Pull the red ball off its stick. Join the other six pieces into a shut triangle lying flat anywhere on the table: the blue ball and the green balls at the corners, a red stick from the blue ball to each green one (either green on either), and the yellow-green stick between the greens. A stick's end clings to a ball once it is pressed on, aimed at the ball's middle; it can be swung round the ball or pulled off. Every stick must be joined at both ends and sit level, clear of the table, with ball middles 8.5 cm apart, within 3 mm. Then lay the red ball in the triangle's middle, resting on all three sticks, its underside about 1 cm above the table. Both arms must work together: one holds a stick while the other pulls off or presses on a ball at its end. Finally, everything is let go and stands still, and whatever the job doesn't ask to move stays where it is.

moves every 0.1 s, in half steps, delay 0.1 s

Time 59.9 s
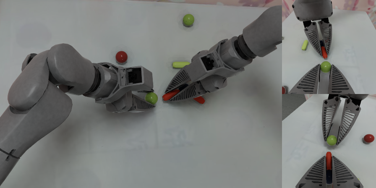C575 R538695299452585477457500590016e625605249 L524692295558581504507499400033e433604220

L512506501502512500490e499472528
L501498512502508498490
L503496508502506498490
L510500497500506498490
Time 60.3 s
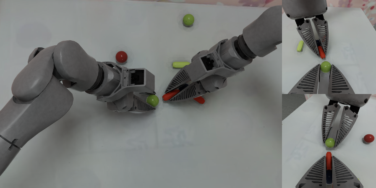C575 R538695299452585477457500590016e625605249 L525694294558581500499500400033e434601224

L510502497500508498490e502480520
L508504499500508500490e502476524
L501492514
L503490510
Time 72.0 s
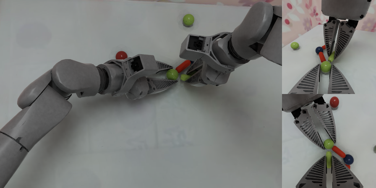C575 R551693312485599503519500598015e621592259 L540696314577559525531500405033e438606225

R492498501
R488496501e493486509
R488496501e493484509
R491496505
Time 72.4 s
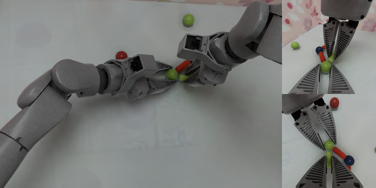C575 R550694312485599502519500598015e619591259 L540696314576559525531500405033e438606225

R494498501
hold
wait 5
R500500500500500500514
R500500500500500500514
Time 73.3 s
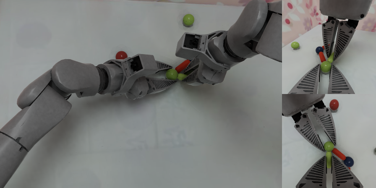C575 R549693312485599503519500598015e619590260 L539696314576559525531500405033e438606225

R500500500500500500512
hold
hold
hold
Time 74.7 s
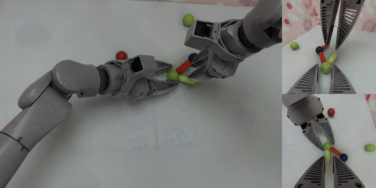C575 R550681314483598504524501597033e622584261 L540696314577559525531500405045e438606225

R513502572503534508516 L469468489497510510500
R512518559503534508500 L483470488494522520500
R513526556503534508500 L503466508498526524500
R513528554501534508500 L518470518500526522500
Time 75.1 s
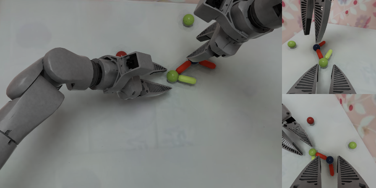C575 R552679330478597513546499589054e620586261 L535692310574566515521499402045e436600228

R513528554501534508500e482520498 L524474518500528522500
R511526553503532508500e480516500 L526476521500528524500
R508514537504518504500 L518478520503516514500
R503514528502516504500 L518478520505512511500
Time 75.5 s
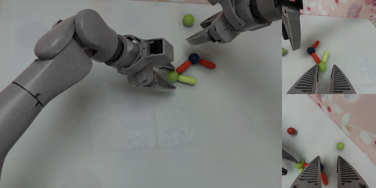C575 R554682342476595521564500577054e616591261 L539690311564577500502499400045e446593241

R502514536504520504500 L513490509502516516500
R505516535504520504500 L519484512503516514500
R501516514500512502500 L513484513501510508500
R501512510500510502500e498496502 L509488509501508506500e524470522
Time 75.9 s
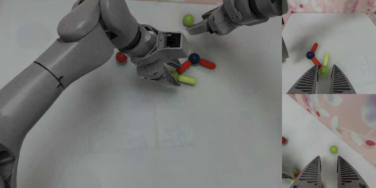C575 R555684349476593526573499568054e613593261 L542688312556582495492499400045e452588247

R500510516502510504500e500494502 L507492509503508508500e522466522
R509500529504510500500 L511484515503508506500
R508502519502510500500 L511484513504506504500
R501502512502508502500 L507490507502506504500
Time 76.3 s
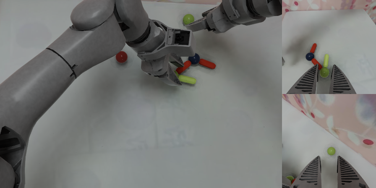C575 R555685352477593529577500563054e612593261 L543688312552585492486499401045e457584251

R503506508500506502500 L504494504502506504500
R501510506500506502500 L505494507502504504500
R499506508 L503494506502504504500e515472514
R501508506500506500500e500494502 L503494506502504504500e515468514
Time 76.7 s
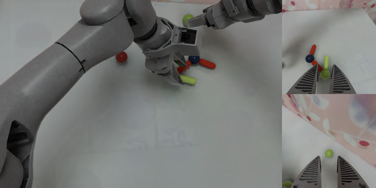C575 R555685355477592531580500560054e611593261 L544688312549587490483499402045e460582252

R502506504e504492502 L504484517
R503496510 L505488511
R502498504 L502494504
L502494502
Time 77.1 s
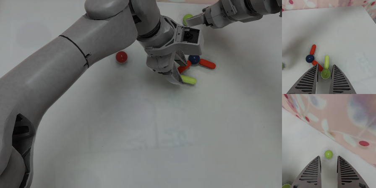C575 R555686356477592531581500558054e611592262 L544687313547588490481499402045e462579254

L502494502
L502496504
L502498502
hold
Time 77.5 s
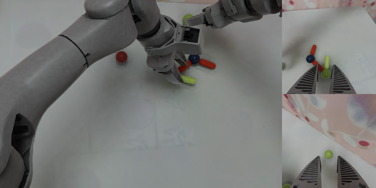C575 R555686356477592531581500558054e611592262 L545687313547588491481500402045e462579254

hold
hold
R495518506 L510516497500502498484
R491536511 L521532494501504494484
R488544515 L525546488499504494494
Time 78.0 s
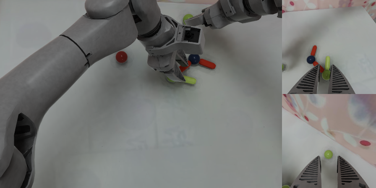C575 R555688356478592531582500558054e609593262 L546688313549587491481500402031e463579254

R487546513 L525548486498502496500
R487536509 L521538490498502496500
R489526505 L513530491
R494520503 L507522495
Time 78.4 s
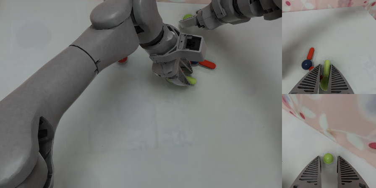C575 R553695359477592532582500558054e602595262 L551695312552585489479500402028e468584254

R498516502 L505516494e516496504
R498506500500498500460 L500510496e512492505
R500500498500498500460 L499496508
R502498498500500500465 L497496506500500498472
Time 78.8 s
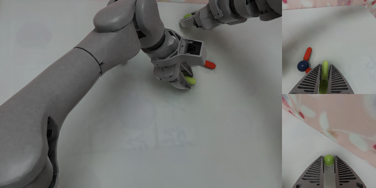C575 R552697360477592531581500558034e600595262 L552697311552585489479500402028e470584255

R502500498500500500468 L498496502500500498472
R505482492500500500468 L500498498500500500484
R508464485500500500468 L500500500500500500484
R513454473500492500490 L496484500500486498484
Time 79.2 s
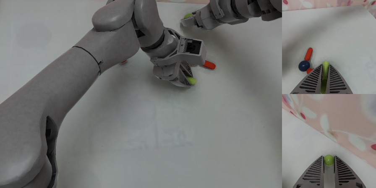C575 R552694359477592532581500558033e603595262 L552697311552585489479500402017e469583254

R515452465500484502490 L492468499498474498490
R513458467502476502490 L480474496498466500490e418490478
R509468467504470502490 L478486496500462500490
R507480471506468503490 L476492496500462500490
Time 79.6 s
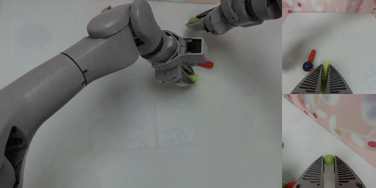C575 R553687351472592528572501569033e616592261 L552691311555584499498501400017e458582251

R503484472504468504490 L477500490498462502490
R501488472504468504490 L477506486496462502490
R499486474506468503490 L479508486496462500490
R499488472504466502490 L477512484498462500490
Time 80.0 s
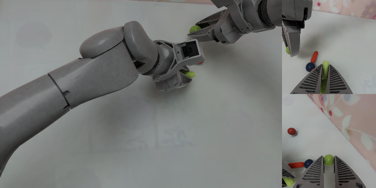C575 R554686344464590523554501584033e626589258 L548689312553583515526501403017e447586245

R497490474504466504490 L478516480498462502490
R496488476504468504490e521502488 L478520478496462502490
R497490472504468504490e517504490 L478524476496462502490
R496500463500466504490 L480528474496464500490
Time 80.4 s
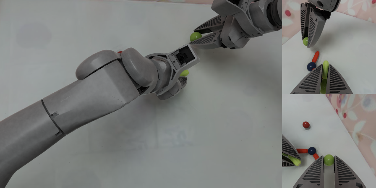C575 R553684338457589515533500594033e630587256 L544688312546583530553502415017e443595238

R500504462500466504490 L485532470494464499490
R499494472502468504490 L489534473496470500490
R501494472502466504490 L495536471496476500490
R499498472502466504490 L498528478496484500490
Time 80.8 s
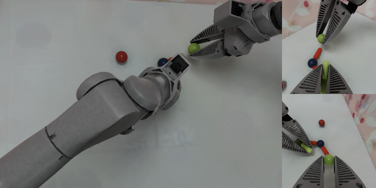C575 R552684329452588503509501600033e632588255 L539692310537583541572502430017e444607229

R497502472502466502490 L502522482496490500490e499504494
R493510469502466502490 L501512490e491486507
R491516467500468502490 L491500509
R489530469500472502490 L493498509
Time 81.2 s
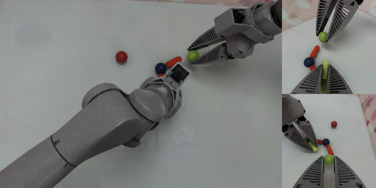C575 R551684324450586493485500599033e630589256 L540695307535584541576500435017e444610227

R488534475500476500490 L498502504
R490534477498482500490 L498502502e489480511
R493520485498490500490 Le489476513
R497520488498492498490 L490494515
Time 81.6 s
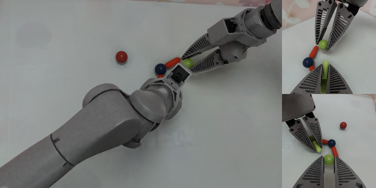C575 R548689320450585486472500596033e624592257 L540696307535584541576500435017e444608228

R499520490500494498490
R497522490500494498490 L500502496
R499520492
R499518492500496498490 Le491478511
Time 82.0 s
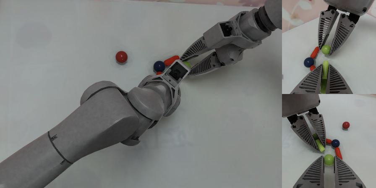C575 R547692319451586484469500595033e622594257 L539695308535584542576500435017e443607229

R501516492498494498490 Le491478511
R501516494 L495494512
R499516492500496500490e492498503
R501512492e498494504 L502504496
